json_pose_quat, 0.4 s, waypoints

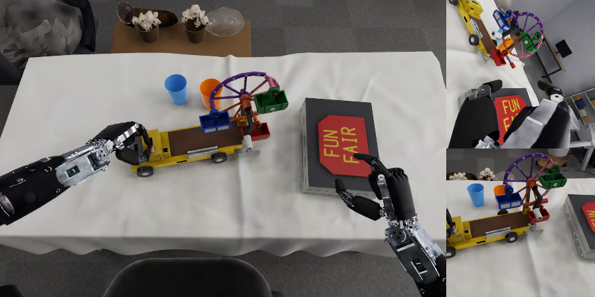R 322 -282 203, 77 59 -22, 51 -38 77, 56, tips 29 1 146, 17 79 143, 2 26 75, -14 30 76, -32 34 79. L 428 158 94, 15 -54 -83, 99 4 15, 12, tips -16 31 138, -5 67 135, 6 33 70, 22 35 69, 39 39 69. Camera 112 -23 772, 42 0 -91, -1 -100 0
{"right": {"position": [0.322, -0.282, 0.203], "rotation": [0.082, 0.553, 0.553, 0.618], "gripper": 0.056, "thumb": [0.029, 0.001, 0.146], "index": [0.017, 0.079, 0.143], "middle": [0.002, 0.026, 0.075], "ring": [-0.014, 0.030, 0.076], "little": [-0.032, 0.034, 0.079]}, "left": {"position": [0.428, 0.158, 0.094], "rotation": [0.257, 0.678, 0.673, -0.144], "gripper": 0.012, "thumb": [-0.016, 0.031, 0.138], "index": [-0.005, 0.067, 0.135], "middle": [0.006, 0.033, 0.070], "ring": [0.022, 0.035, 0.069], "little": [0.039, 0.039, 0.069]}}

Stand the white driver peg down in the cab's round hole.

{"right": {"gripper": 0.062, "thumb": [0.029, 0.002, 0.146]}, "left": {"position": [0.427, 0.158, 0.085], "rotation": [0.255, 0.679, 0.673, -0.146], "gripper": 0.000}}
